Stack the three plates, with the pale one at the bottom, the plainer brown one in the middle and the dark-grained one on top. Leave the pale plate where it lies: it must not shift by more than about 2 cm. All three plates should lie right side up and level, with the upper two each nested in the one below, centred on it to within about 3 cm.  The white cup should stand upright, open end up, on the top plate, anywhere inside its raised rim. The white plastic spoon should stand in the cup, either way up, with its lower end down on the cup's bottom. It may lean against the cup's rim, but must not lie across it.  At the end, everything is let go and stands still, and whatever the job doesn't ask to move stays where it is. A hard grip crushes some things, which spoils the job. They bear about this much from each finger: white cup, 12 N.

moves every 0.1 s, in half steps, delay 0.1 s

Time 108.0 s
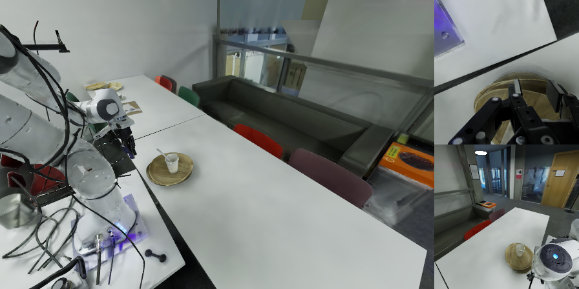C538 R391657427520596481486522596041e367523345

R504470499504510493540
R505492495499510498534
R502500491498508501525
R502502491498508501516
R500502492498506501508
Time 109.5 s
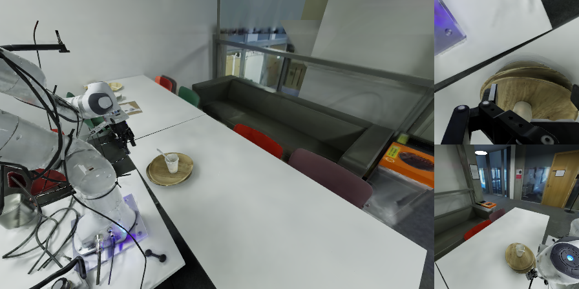C538 R392651428524595482492520598087e362527338

hold
hold
hold
hold
hold
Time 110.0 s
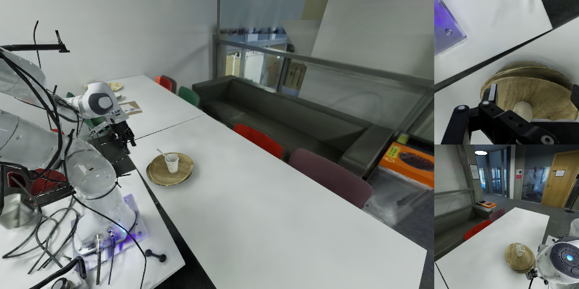C538 R392651428524595482492521598087e362527338

done
